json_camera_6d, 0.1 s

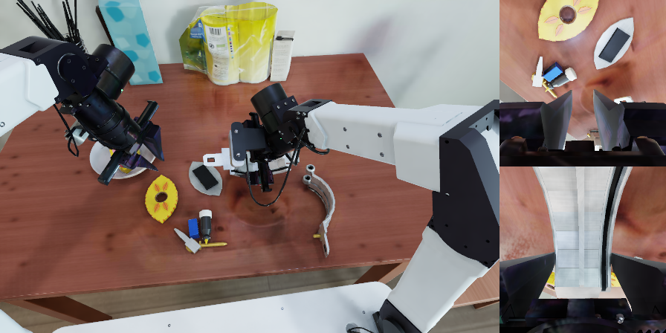R -15 -10 652, -50 28 82, 12 96 -25, 62. L -180 -7 551, 31 50 81, 38 -84 38, 21. Camera 623, 0 -60 -80
{"right": {"position": [-0.015, -0.010, 0.652], "rotation": [0.860, 0.025, 0.510, 0.121, 0.960, -0.251], "gripper": 0.062}, "left": {"position": [-0.180, -0.007, 0.551], "rotation": [-0.871, -0.188, 0.455, 0.380, -0.843, 0.380], "gripper": 0.021}}

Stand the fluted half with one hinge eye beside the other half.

{"right": {"position": [-0.039, -0.006, 0.626], "rotation": [0.817, -0.086, 0.570, 0.183, 0.976, -0.114], "gripper": 0.020}, "left": {"position": [-0.172, -0.008, 0.551], "rotation": [-0.875, -0.056, 0.481, 0.305, -0.836, 0.457], "gripper": 0.021}}
